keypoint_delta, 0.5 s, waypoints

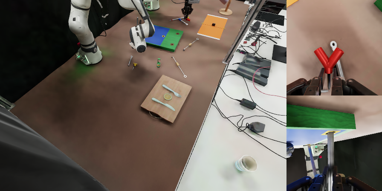R -72 740 1220, -11 17 98, -99 -10 -10, 12. L 432 803 1537, -5 95 -30, -92 -16 -35, 17. Camera 845, -2 83 56, 100 2 0

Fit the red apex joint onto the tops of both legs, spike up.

R500500500488499499511501501 L468428448474504550439503542
